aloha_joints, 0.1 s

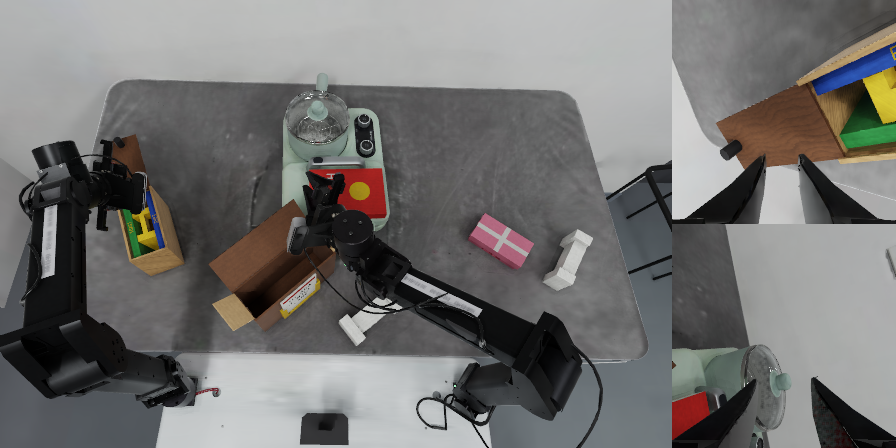R joints 50 89 61 19 18 -66, 367 42 274, 85 49 -22, 35 -21 91, 30. L joints 22 90 78 -41 10 118, 401 441 188, 58 8 -81, -81 16 -56, 17. Camera 4 11 941, 39 -3 -92, 2 -100 4
[0.390, 1.575, 1.353, -0.709, 0.182, 2.055, 0.19, 0.873, 1.561, 1.060, 0.329, 0.315, -1.149, 0.35]

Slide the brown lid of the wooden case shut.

[0.428, 1.676, 1.470, -0.706, 0.279, 1.738, 0.20, 0.873, 1.561, 1.060, 0.329, 0.315, -1.149, 0.36]
